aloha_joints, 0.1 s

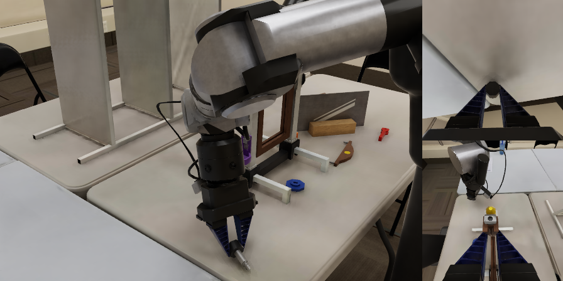R joints -82 -55 69 -101 -109 45 -126, 381 53 265, 1 74 -67, 100 0 1, 20. L joints -57 68 -83 -97 80 69 64, 243 322 21, -23 8 -97, -34 -94 0, 30. Camera -206 912 640, 58 -68 -45, -76 -65 0
[-0.992, 1.190, -1.441, -1.695, 1.394, 1.200, 1.110, 0.29, -1.424, -0.962, 1.211, -1.760, -1.909, 0.790, -2.208, 0.19]

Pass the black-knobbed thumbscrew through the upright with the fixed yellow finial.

[-1.032, 1.260, -1.415, -1.787, 1.431, 1.246, 1.091, 0.00, -1.424, -0.962, 1.211, -1.760, -1.909, 0.790, -2.208, 0.00]
